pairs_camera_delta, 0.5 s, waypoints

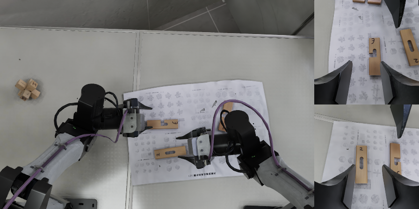R 66 120 953, -94 13 30, -12 -99 5, 47. L -24 37 964, 94 -1 33, 3 100 -4, 48. Camera 1028, 0 -17 -99

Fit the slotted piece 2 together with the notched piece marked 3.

R: position x=+1 y=+7 z=+21 rotation rx=-3.3 ry=+1.8 rz=-1.0 grip=+1 | L: position x=-2 y=+11 z=+21 rotation rx=-3.9 ry=-1.6 rz=-0.2 grip=-1
